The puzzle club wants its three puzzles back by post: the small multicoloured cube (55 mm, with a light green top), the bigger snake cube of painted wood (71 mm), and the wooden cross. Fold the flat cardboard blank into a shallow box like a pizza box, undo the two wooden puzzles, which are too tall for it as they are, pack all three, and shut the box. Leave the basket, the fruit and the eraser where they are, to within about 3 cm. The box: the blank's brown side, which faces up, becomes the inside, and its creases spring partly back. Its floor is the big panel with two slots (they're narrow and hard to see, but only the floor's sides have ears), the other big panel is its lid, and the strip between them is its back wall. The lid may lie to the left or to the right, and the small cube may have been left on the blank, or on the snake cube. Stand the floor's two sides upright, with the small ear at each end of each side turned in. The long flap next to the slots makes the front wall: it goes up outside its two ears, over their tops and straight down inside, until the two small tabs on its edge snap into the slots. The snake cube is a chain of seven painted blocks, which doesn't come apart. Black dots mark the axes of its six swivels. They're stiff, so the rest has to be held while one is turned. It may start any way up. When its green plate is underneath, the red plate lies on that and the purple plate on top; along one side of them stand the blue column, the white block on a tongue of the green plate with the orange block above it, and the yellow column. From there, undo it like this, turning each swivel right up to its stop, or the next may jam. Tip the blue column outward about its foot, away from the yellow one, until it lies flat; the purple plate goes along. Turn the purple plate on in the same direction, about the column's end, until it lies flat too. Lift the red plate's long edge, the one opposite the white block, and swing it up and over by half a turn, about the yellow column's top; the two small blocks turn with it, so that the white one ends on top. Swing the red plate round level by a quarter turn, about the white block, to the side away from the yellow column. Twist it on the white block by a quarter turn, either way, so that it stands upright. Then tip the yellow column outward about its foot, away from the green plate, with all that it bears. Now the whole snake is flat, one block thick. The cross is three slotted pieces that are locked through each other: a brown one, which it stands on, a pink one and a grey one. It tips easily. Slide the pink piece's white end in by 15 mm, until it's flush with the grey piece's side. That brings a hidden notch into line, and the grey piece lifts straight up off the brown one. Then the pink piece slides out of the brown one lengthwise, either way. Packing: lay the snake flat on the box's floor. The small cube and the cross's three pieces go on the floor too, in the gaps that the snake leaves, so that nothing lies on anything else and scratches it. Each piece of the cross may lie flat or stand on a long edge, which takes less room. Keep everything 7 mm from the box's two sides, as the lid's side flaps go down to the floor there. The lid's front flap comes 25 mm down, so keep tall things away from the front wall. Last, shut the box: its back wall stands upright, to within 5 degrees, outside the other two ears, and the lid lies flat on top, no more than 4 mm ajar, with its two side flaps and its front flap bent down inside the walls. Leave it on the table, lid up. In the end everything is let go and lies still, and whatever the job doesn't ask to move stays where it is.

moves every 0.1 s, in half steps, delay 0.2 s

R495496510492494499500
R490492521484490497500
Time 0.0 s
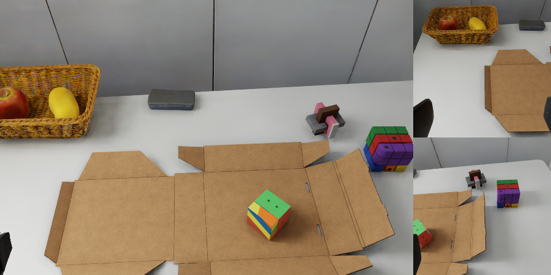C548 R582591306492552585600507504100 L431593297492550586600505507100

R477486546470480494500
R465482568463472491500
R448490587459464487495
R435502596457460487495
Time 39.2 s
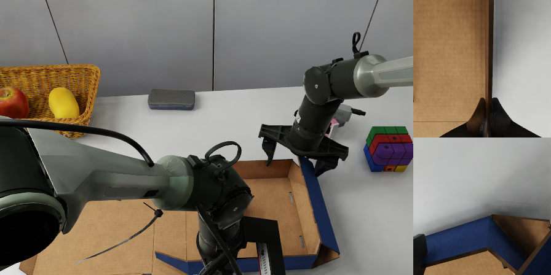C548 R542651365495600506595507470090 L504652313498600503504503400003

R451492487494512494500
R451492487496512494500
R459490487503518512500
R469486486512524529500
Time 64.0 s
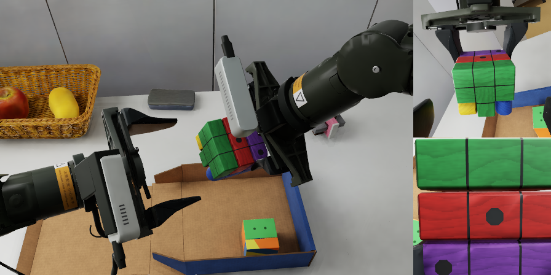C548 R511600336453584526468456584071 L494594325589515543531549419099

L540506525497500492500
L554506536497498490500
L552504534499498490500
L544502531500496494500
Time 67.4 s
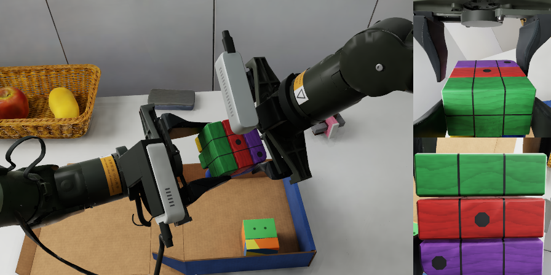C548 R511599337451583528469454583091 L505597331590513543533545417071

R510502495 L498494496504500506490
R517492493498498500500 L494494494507500513490
R531472488500496502500 L496496496505500512490
R541452487502496506500 L498502500501500508490
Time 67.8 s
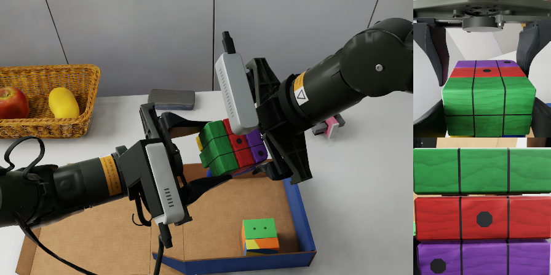C548 R511599336452583527469455584091 L505596331590512542533546417071

R547442485503496508500
R547440483501496510500
R539450485501496508500
R529460488502496506500
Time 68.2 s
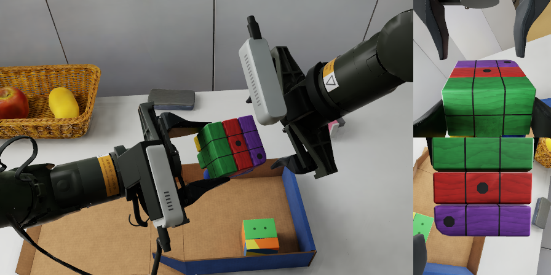C548 R517592335449582527469453583091 L505596330589515542531548418071

R517474493
R508482499
R502486500
R500488502
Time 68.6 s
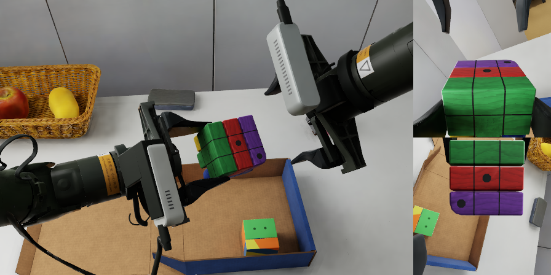C548 R522587333447581526469453583091 L505596330589516542530548418071

R500488502
R500488500
R500488500
R500492500
R500496502
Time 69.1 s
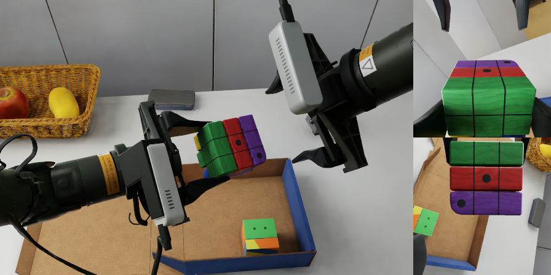C548 R522587333446580526469452582091 L505596330589516542530549418071

hold
hold
hold
hold
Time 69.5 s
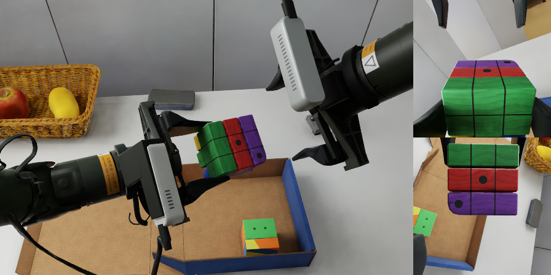C548 R522586333446580527469452582091 L505596330589516542530549418071

R496516500494502498500 L506496496498502498490
R492530499490504497500 L513494493494504498490
R488546499486506495500 L521490487490506495490
R484558499482508493500 L527488482488508493490
R486554499486508493500 L523490484490506493490
R490544499490508493500 L519492487492504495490
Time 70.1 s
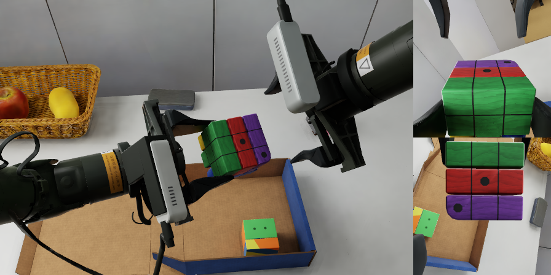C548 R521589333447582524470456585091 L507594329590515540530544415071

R494530502494504496468 L510496495
R498522502496502496468 L504498498
R498518502498502496483
R496514504500502498490 L502498496
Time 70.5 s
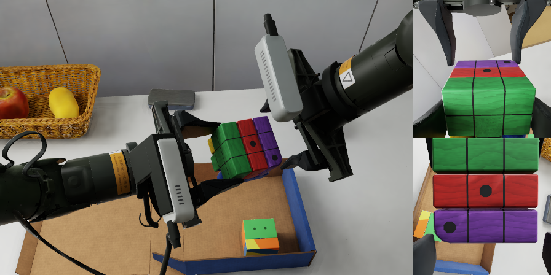C548 R520593332449584521472461587071 L509594328591515538529542414071

R498514504500502498490 L502498496
R498516504500502498490 L502498496
R498514504 L502498496
R498512504 L504496496
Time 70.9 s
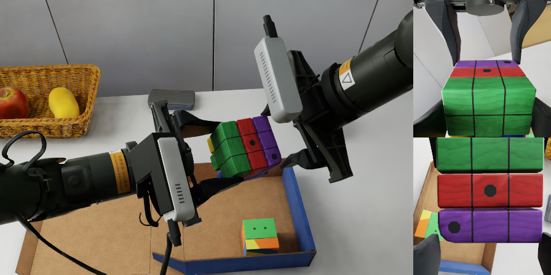C548 R520593332450584522472460587071 L509594328591516538529542414071

R498508502 L504494494
R498506502 L504492494
R500504502 L504492494500504494490
L504490496500504494490
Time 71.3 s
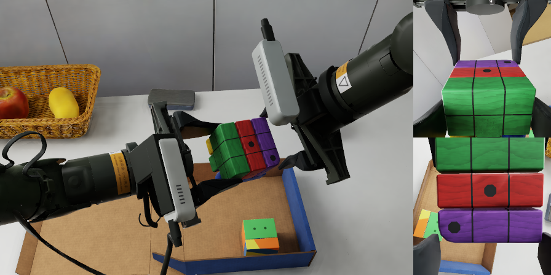C548 R520595332450584522472461588071 L509595328591517539529542414071

L504490496
L504490496
L504490496
L504490496
L504488496
L504490496
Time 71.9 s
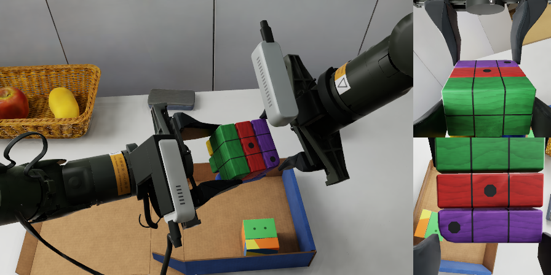C548 R520595332450584522472461588071 L509595328591517538529541414071

L504490496
R498500500500498500514 L502490496
R498500500500498500510 L502490496
R498498500500498500505 L502494498
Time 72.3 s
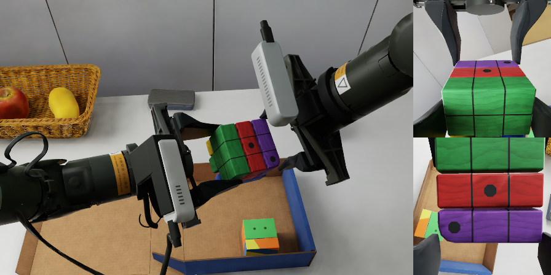C548 R520595333450584522472461588074 L509595328591515538529540413071

R502492494 L491524513501492512490
R502492494 L487540519499488518490
R502492494 L487538519499490516490
R500492494 L487532515497492514490
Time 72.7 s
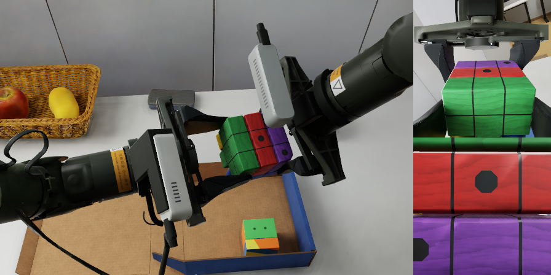C548 R519596333451584522472461588080 L511589326594508534528540413071

R498492496 L491522509497494508490
R498492496 L494516506498496506490
R498494498 L496508504
R498494498500502502480
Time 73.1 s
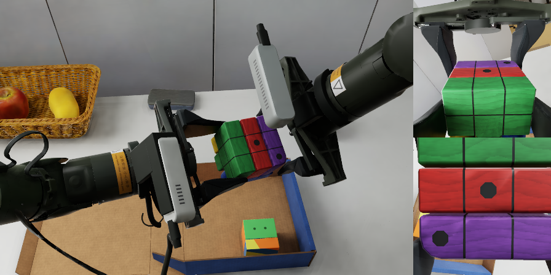C548 R519596333451584521471461588080 L510593327592514537528541413071

R500494498500502502480
R498494500502500502490
R500494502502500502490
R500494502502500502490
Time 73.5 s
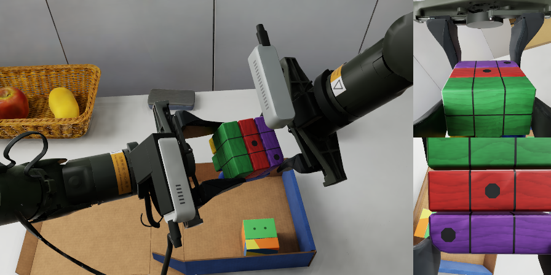C548 R520596333451584521471461588071 L510593327592514537529541414071

R498494500
R498494500
R498496502
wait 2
R500498498500502500490
R500500496498502500490 L500502502498500498490
R500502494490512501490 L498500506494496496490
R503504492484520503490 L493498512490492495490
R503506492476536506490 L491498519486488493490
R501506492467548510490 L486498527485484491490
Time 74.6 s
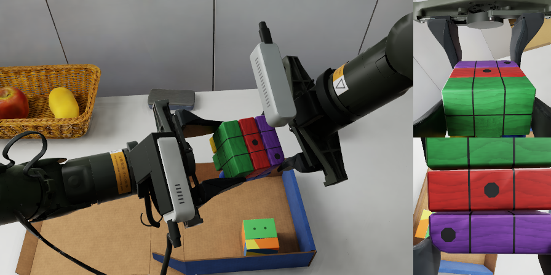C548 R520596332451585521476463590071 L510593327592514537529540413071

R499510492463554511490 L484500533481482491490
R497512490461556511490 L484504535480480493490
R495514490461558511490 L486508535478480494490
R491516489461558509490 L486512535478480496490
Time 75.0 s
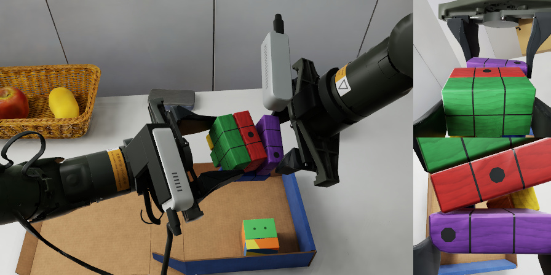C548 R521596332453586521503478598071 L508592330590512542536532412071

R489516489461558509490 L488518535478480500490
R487518491461558509490 L490522533478480502490
R484520493463558507490 L490524533480482505490
R484520493463556507490 L490528533481482507490
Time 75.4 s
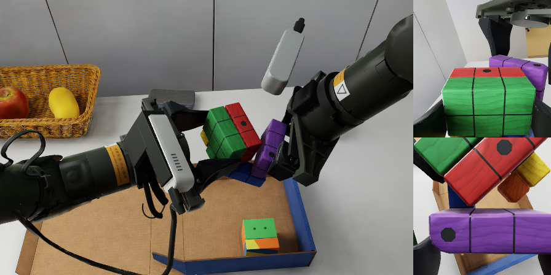C548 R521597331454587519533497594071 L507592334587514547544523413071

R484520493466556506490 L492530532481482507490
R484520493466558506490 L494532530483484509490
R484522495466560504490 L494534528483484511490
R484524495466560504490 L496536526485486511490
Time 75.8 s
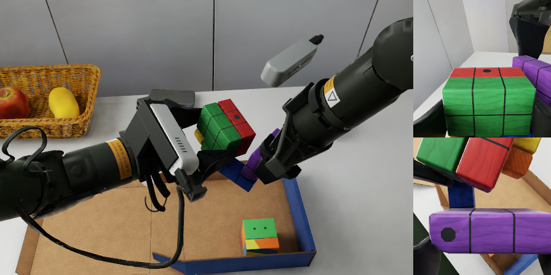C548 R520600330457588517565518574071 L505595339582520554552515416071

R490526499466564504490 L494536524487486513490
R494526502466568502490 L494536522489488513490
R498528504464572501490 L493536520491488515490
R498528502464574501490 L493536518493490518490
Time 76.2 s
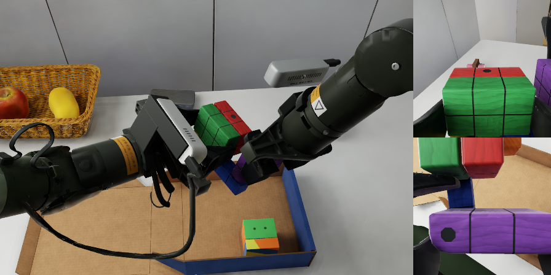C548 R518603329459590515583530547071 L504598342578527557556512418071

R496530500464574501490 L495534516495492518490
R494530500464576501490 L495534516495492518490
R492530497464576501490 L495534514497494520490
R492530497464576501490 L495532512499496520490
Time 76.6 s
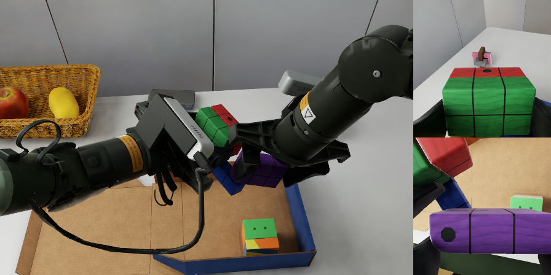C548 R518607328464592513593537498071 L503602344572535560560513421071

R490528495464578501490 L495530510500498522490
R488528493464578501490 L497530508502500522490
R487528491462580501490 L498530506502500522490
R485528489460580503490 L498530502504502522490
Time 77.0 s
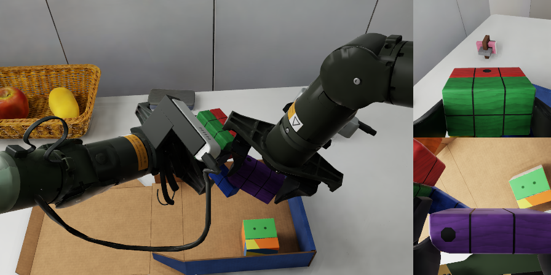C548 R516610327466594510581534453071 L503605346568541561559518422071

R485524491466568502490 L498528500505502520490
R487522491470556502490 L498526500503504518490
R492516495482534501490 L498520502503502512490
R496514498488518499490 L498518500501502510490
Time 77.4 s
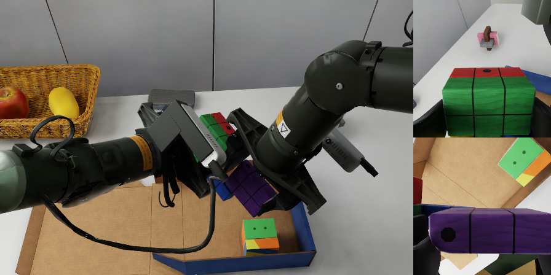C548 R514613326467594506559526423071 L503608346565545561557524422071

R496512498490518499490 L498516502501502510490
R496512498490518499490 L498516500501502510490
R496512498488518499514 L498516500501502510490
R496512498488518499506 L498516500501502510490
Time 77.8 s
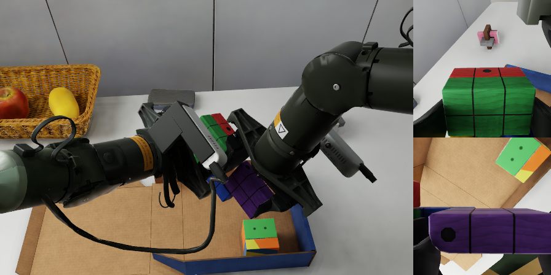C548 R514613326467594506556525421071 L503608346565545561557524422071

R498510498492512497500 L498512500502502506490
R504512498 L504498500
R508510501502492494500 L506490498
R506508500502492496500 L506490498
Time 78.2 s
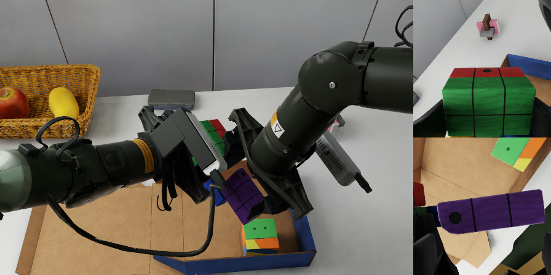C548 R512613325466594504546520413076 L502611346562549561555528421071

R506506500502492496500 L504490498
R506500498504490498500 L498496498
R506492498506488500500 L492502497498498498490
R504478498508484505500 L482506493500498500490
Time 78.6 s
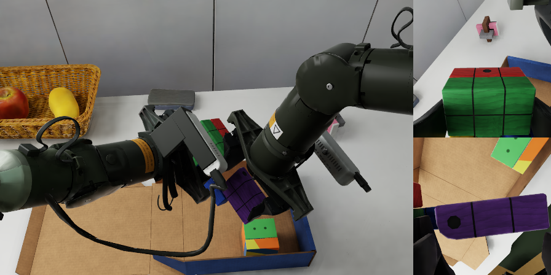C548 R512614325467594504549521415076 L502611346564548561554528421071

R504464500509482509500 L477506488502500500490
R503442508511492519506 L482484475514510497490
R501422520508502529506 L491462463526518494490
R498412524507508537506 L499444450537524493490
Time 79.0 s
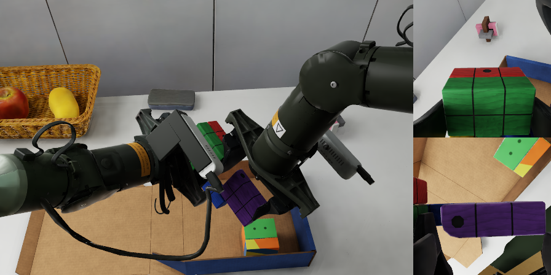C548 R513611325465593505556525421079 L500611344564547561556526421071

R496410522505506538500 L502434444539526489490
R495412514505504538505 L500434438539526485490
R495410510507502539500 L499436434537526485490
R494426506506502532505 L500448442531522488490
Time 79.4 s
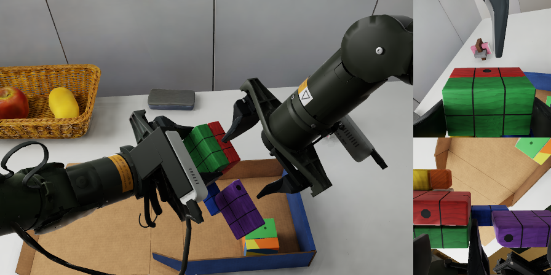C548 R513599329448585508547536420086 L501602335575531558546538420071

R492442503504500526500 L501456452525518490490
R492464501503500518500 L500474472515510493490
R494474500501500512500 L499486488508504497490
R498480500501502508500 L496494496
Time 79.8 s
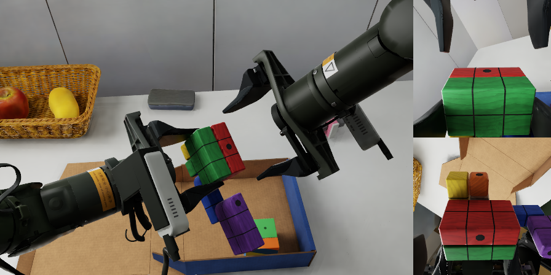C548 R512591330438577510542544420091 L502595327583517552540546421071

R500484500502502506500 L496496500
R500484500502502504500 L496496500
R500484500502502504500 L496496500
R500488500 L496498500
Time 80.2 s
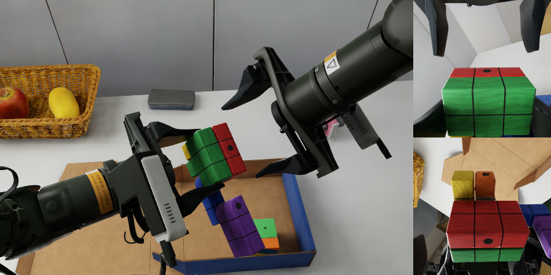C548 R512590330436577510541544420091 L502595326584517552540547421071

R500490500
R500494502
hold
hold
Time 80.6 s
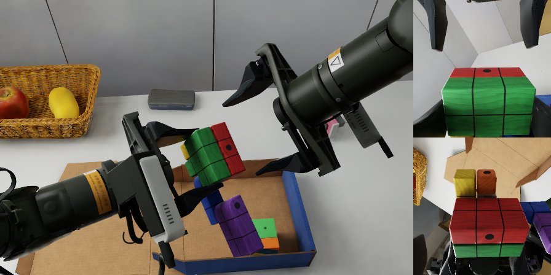C548 R512589330435576510540545420091 L501594326583516553540547421071

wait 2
R488520495498502502500 L506500496496502500490
R478538492496502504500 L512500495494502502490
R474546492494504504500 L515500493492502501490
R476548492492502501500 L514498495492502501490
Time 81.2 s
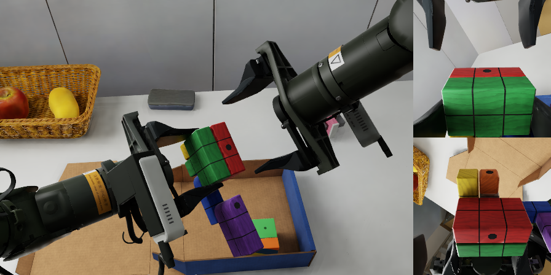C548 R511590330434574511538546420091 L501594326584517552540546421071

R484538495 L510498499
R490528495 L506496500
R494520496 L504498500
R496518496 L504498500
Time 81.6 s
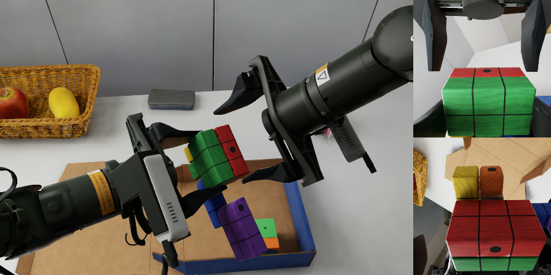C548 R508593329433573511535544418091 L502595325584518551539544419071

R496518496498498496467 L504498502
R496520496498498496467 L504498502
R498516498498498496481
R500510500500498498488 L504498498
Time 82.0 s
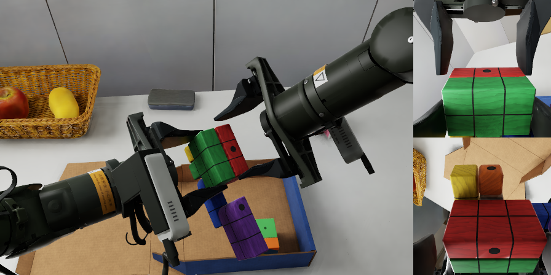C548 R508594329433574510536544418071 L502595326583519552540544419071

R500508500500498498488 L504496498
R500506500500498498488 L504494498
R500506500 L504494498
R500504500 L504494498
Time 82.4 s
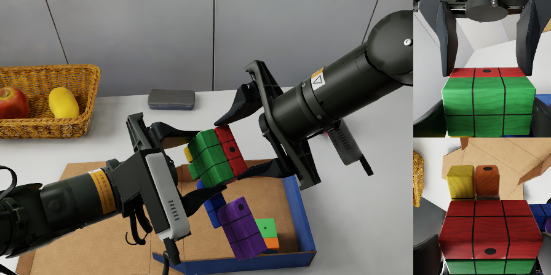C548 R508595329434574510537543418071 L502595326583520552540544419071

R500498496500498502490 L502488494504502494490
R501490492502496504490 L501482488507504492490
R503480484499496508490 L499474482509506491490
R504468478499494512490 L496462474513506487490
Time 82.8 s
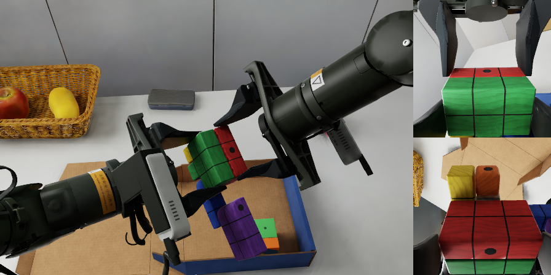C548 R508595329434574509537544418071 L502595326583521552539544419071

R506458474499494516490 L494454470517508483490
R506452472501492518490 L494452470517508483490
R506452472501492518490 L494454470517508485490
R506450472501492518490 L492456471517506485490
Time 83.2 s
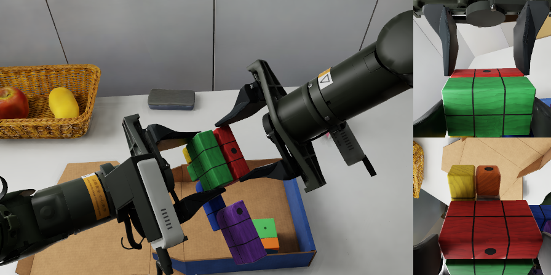C548 R508592326429570507538547420071 L502591322586513550539546420071

R504450470501490516490 L490460471517506485490
R504450468501490516490 L488462471519506487490
R504448468503490518490 L488464471519506487490
R506448468503490518490 L488464471519506489490
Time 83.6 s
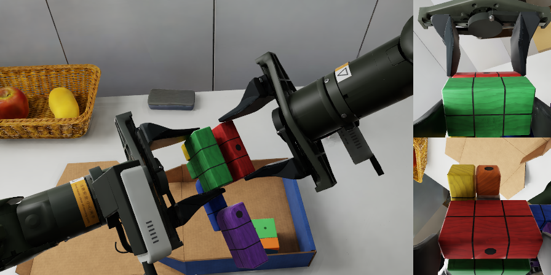C548 R509586323424565505539551423071 L501585318588504547539550423071

R508450468503490518490 L488468471519506491490
R510452471503490516490 L486470471521506491490
R512452471505490516490 L486472469521506491490
R514452471507490517490 L486472469521504491490
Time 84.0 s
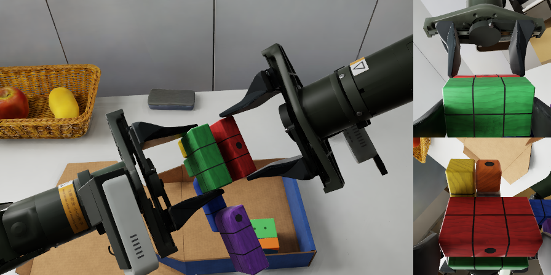C548 R508580319418558501538556426071 L501579314590495543539555426071

R516458477505494514490 L488478473519502493490
R515464483505496510490 L487484479516502495490
R517476491504498506490 L487494489510498497490
R516484497 L488500493506498498490
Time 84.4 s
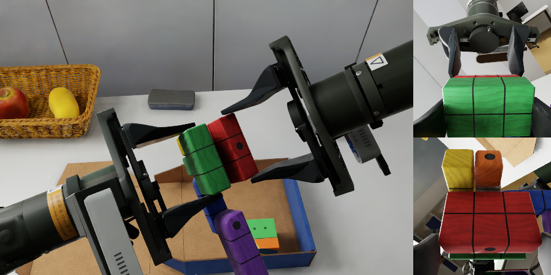C548 R508575315415552497539560430071 L500575310591488539538559429071

R516488501 L488504497
R518490503 L488504499
R518490503502504500514 L488504499
R518490503502506500514 L488504499
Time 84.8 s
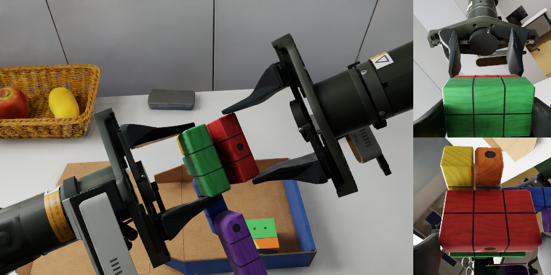C548 R508574313414550496539561431071 L500574309592486538538561430071

R516490503502506500509 L488506501
R506490494 L494512506
R502492494 L497514508496496504490
R500494496 L498510506
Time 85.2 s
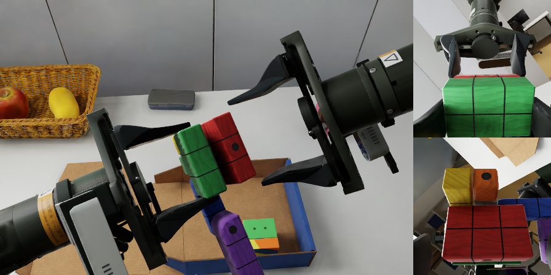C548 R510573315414551499537562431083 L499573308591484538539562432071

R506490494504496502500 L494510504502494502490
R512486495510496505500 L490508501508494505490
R522486502518498505496 L486516499519492511490
R530486508522500506500 L484524501529490518490
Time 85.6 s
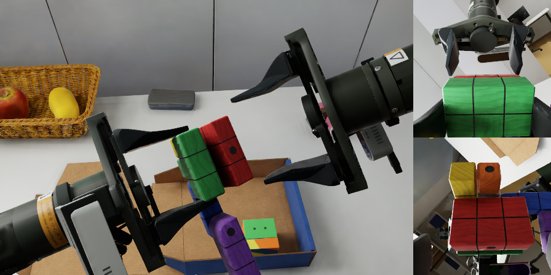C548 R511573315414550500537563431083 L498574308591485539539563433071

R524508532512510501493 L493542514536488535490
R518528551502522496494 L502552528539486547490
R510544565490530495493 L507558545538486553490
R505552577486536495500 L508560557536486557490
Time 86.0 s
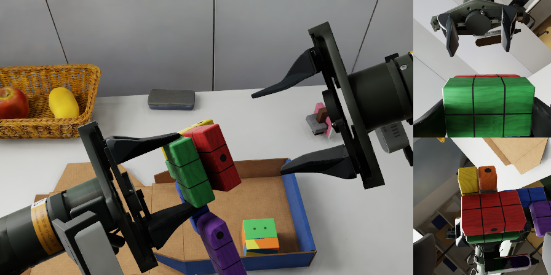C548 R516573318414550507534568435075 L496580309590491543532580449071

R502560580480540495495 L508558561534490557490
R501562578476540494500 L508560563532490558490
R501558574474542498495 L506556563534494559490
R499556568472542500500 L504552562536496559490
